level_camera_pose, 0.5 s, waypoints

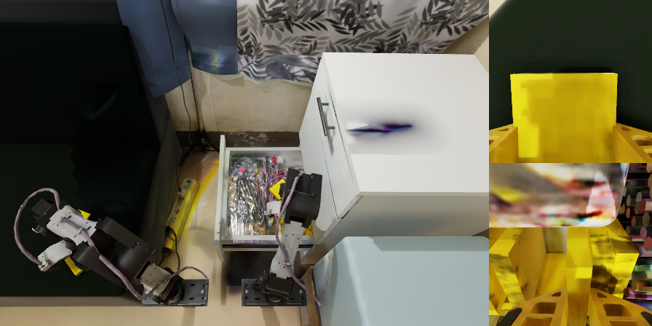R 214 1074 429, 15 99 2, -1 -2 100, 12. L -486 867 205, -20 95 -25, -74 2 68, 59. Camera 1299, 2 84 54, 100 -2 0
R554768357515599502499498600012 L379717301480595475426502568059

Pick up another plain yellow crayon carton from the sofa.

R554762360516599505499495600022 L387700311475595482433497574047
